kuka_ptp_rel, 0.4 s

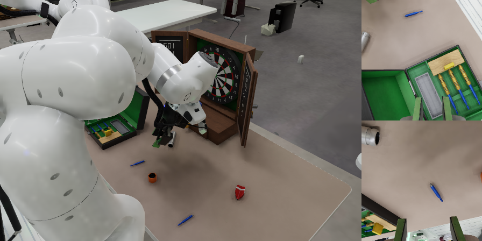R joints -44 -13 73 -132 45 115 41, 354 -74 106, -29 37 -88, -59 -79 -13, 46. L joints -40 -28 24 -139 -22 110 107, 351 201 215, -22 -48 -85, -91 42 0, 25. Camera -81 -697 720, 54 61 -58, 75 -66 0

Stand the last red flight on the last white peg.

R: PTP_REL {A1 -0.62, A2 0.53, A3 -1.23, A4 0.48, A5 -3.04, A6 -1.12, A7 -3.96}
R: GRIP(45.9)
L: GRIP(24.1)
